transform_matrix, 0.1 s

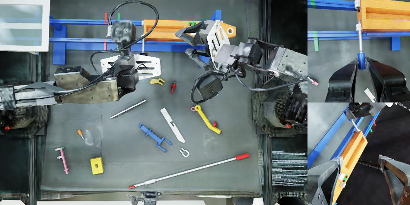R 166 -90 280, 31 73 -61, 45 45 77, 60. L 148 20 199, 49 -24 -84, -4 -97 25, 11. Camera 10 -13 839, 2 0 -100, 0 -100 0
right matrix: -0.839 0.446 0.312 0.166 0.513 0.454 0.729 -0.090 0.184 0.771 -0.609 0.280; gripper: 0.060
left matrix: 0.871 -0.037 0.489 0.148 0.094 -0.966 -0.240 0.020 0.482 0.255 -0.839 0.199; gripper: 0.011

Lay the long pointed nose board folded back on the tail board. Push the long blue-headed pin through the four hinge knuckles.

right matrix: -0.838 0.447 0.312 0.166 0.513 0.454 0.729 -0.091 0.184 0.771 -0.610 0.280; gripper: 0.061
left matrix: 0.870 -0.028 0.492 0.161 0.102 -0.967 -0.235 0.020 0.483 0.255 -0.838 0.199; gripper: 0.000
